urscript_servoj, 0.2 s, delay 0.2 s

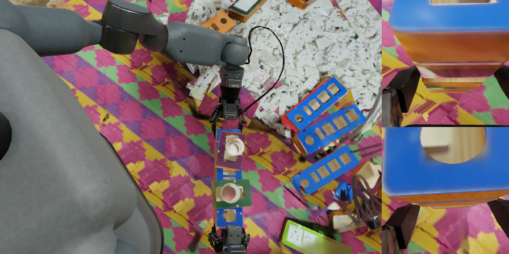R joints -97 20 4 100 26 -3 -14, 211 -302 102, 31 42 -85, 80 -59 0, 77. L joints 17 -84 39 -28 -6 -31 75, 383 -70 101, -45 -61 -65, -80 60 0, 77. Camera 147 -193 1126, 15 21 -97, 82 -58 0
servoj([-1.6951, 0.3438, 0.0774, 1.7537, 0.4622, -0.0595, -0.2453]) # right
rq_move(62) # right
servoj([0.3027, -1.4732, 0.6784, -0.4862, -0.0962, -0.5461, 1.3156]) # left
rq_move(61) # left

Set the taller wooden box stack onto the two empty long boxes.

servoj([-1.6933, 0.3451, 0.0797, 1.7514, 0.4645, -0.0526, -0.2471]) # right
rq_move(105) # right
servoj([0.2862, -1.4809, 0.7217, -0.4645, -0.1382, -0.5569, 1.3100]) # left
rq_move(104) # left
